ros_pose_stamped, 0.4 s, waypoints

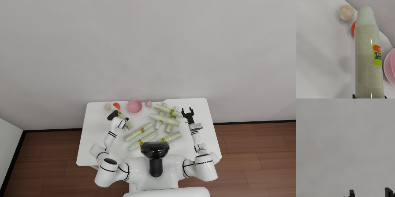R 498 -299 193, 99 15 6, 16 -99 -7, 60. L 449 227 115, 44 2 -90, 58 -77 26, 47. Camera -124 31 1406, 52 -1 -85, -5 -100 -2
right_pose: {position: {x: 0.4976, y: -0.2995, z: 0.1933}, orientation: {x: -0.686, y: -0.028, z: -0.722, w: 0.082}}
right_gripper: {position: 0.0600}
left_pose: {position: {x: 0.4488, y: 0.2269, z: 0.1154}, orientation: {x: 0.917, y: 0.331, z: 0.215, w: 0.064}}
left_gripper: {position: 0.0472}

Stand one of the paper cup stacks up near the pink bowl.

right_pose: {position: {x: 0.4887, y: -0.2105, z: 0.2176}, orientation: {x: -0.719, y: -0.168, z: -0.623, w: 0.256}}
left_pose: {position: {x: 0.4271, y: 0.1982, z: 0.1358}, orientation: {x: 0.905, y: 0.158, z: 0.351, w: 0.183}}
left_gripper: {position: 0.0405}
